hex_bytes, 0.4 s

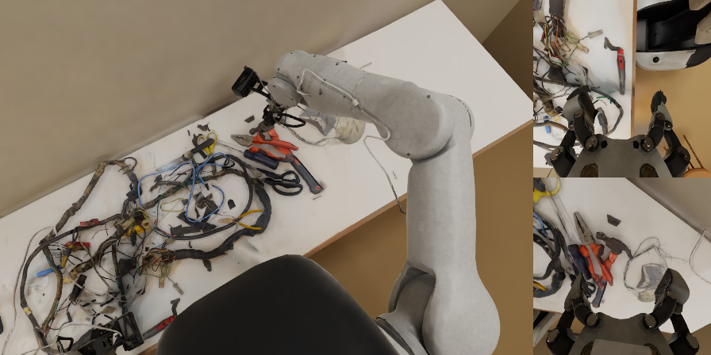R 23 896 477, -16 97 20, 53 -9 84, 120. L -313 901 -117, 37 91 21, 49 0 -87, 99. Camera 1006, 0 95 30, 100 0 0

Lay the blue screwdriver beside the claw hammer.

A3F379A0890A8537340008008008008008008002BF
